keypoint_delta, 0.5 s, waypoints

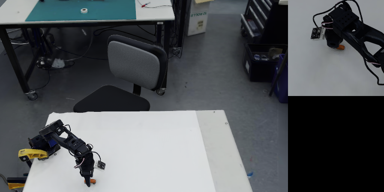R -215 916 536, 2 100 -6, 6 6 100, 36. Camera 949, 0 67 74, 100 1 0

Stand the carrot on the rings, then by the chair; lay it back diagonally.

R454446537519494480521502488
